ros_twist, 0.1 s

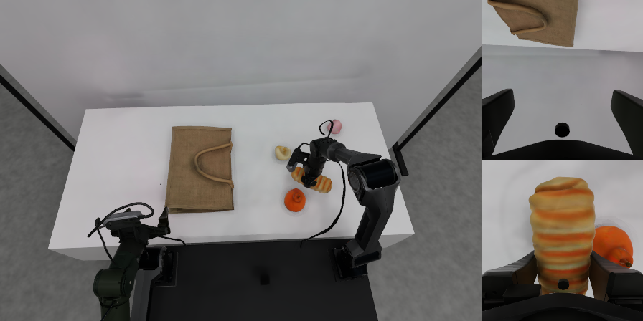R 303 -225 92, -4 -2 -100, -88 47 2, 56. L 110 302 316, 86 -3 -50, 1 100 -5, 99. Camera -144 33 1092, 47 0 -88, -2 -100 -1

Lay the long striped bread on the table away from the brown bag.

right_twist: {linear: {x: -0.042, y: -0.234, z: -0.074}, angular: {x: 0.03, y: 0.02, z: 0.87}}
right_gripper: {position: 0.015}
left_twist: {linear: {x: 0.000, y: 0.000, z: 0.000}, angular: {x: 0.00, y: 0.00, z: 0.00}}
left_gripper: {position: 0.099}
